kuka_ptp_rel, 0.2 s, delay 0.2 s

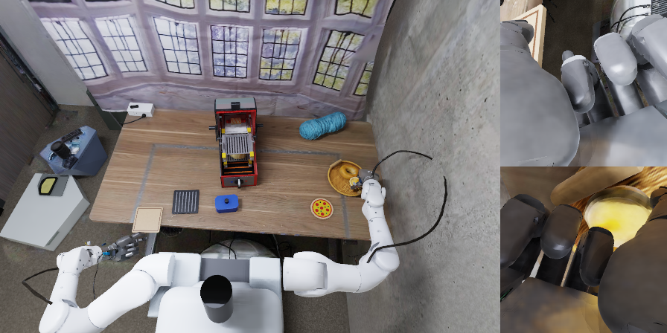R joints -47 -69 -22 -76 -19 -9 22, 552 -591 39, 0 -1 -100, -81 59 0, 55, tips -50 -134 238, -51 -207 239, -15 -137 142, 7 -135 145, 23 -142 130. L joints 112 51 -34 -93 -68 47 -27, 236 428 13, 46 -88 -10, -11 6 -99, 37, tips -39 141 231, -38 190 233, -12 139 145, 10 140 147, 28 145 133. Camera -161 -49 1350, 52 0 -86, 4 -100 2

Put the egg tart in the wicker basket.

R: PTP_REL {A1 0.29, A2 0.57, A3 -0.42, A4 0.71, A5 -0.33, A6 0.26, A7 -0.37}
R: GRIP(17.6)
L: PTP_REL {A1 -0.72, A2 0.25, A3 1.05, A4 0.97, A5 0.37, A6 -0.61, A7 -0.47}
L: GRIP(36.1)
